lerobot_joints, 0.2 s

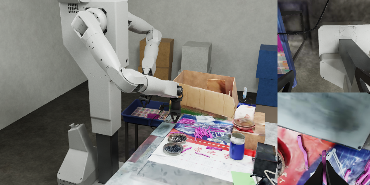R joints -51 -24 91 81 50 36 64, 487 15 65, -1 0 -100, -21 98 1, 5. L joints 43 61 -105 -121 120 11 -59, 224 201 72, -2 0 -100, -1 -100 0, 89. Torso joints -159. Base. Camera 884 -1673 888, -34 88 -34, 93 36 0
{"right_j1.pos": -50.8, "right_j2.pos": -24.5, "right_j3.pos": 90.7, "right_j4.pos": 81.4, "right_j5.pos": 50.3, "right_j6.pos": 35.6, "right_j7.pos": 63.7, "right_grip.pos": 6, "left_j1.pos": 43.4, "left_j2.pos": 61.4, "left_j3.pos": -104.9, "left_j4.pos": -120.8, "left_j5.pos": 120.0, "left_j6.pos": 10.6, "left_j7.pos": -59.4, "left_grip.pos": 99, "t1.pos": -159.1, "forward.pos": 0.0, "left.pos": 0.0, "turn_left.pos": 0.0}

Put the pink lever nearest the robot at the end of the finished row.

{"right_j1.pos": -50.5, "right_j2.pos": -21.2, "right_j3.pos": 89.5, "right_j4.pos": 76.8, "right_j5.pos": 48.5, "right_j6.pos": 32.7, "right_j7.pos": 66.4, "right_grip.pos": 0, "left_j1.pos": 43.4, "left_j2.pos": 61.4, "left_j3.pos": -104.9, "left_j4.pos": -120.8, "left_j5.pos": 120.0, "left_j6.pos": 10.6, "left_j7.pos": -59.4, "left_grip.pos": 99, "t1.pos": -159.1, "forward.pos": -0.1, "left.pos": 0.0, "turn_left.pos": 0.0}
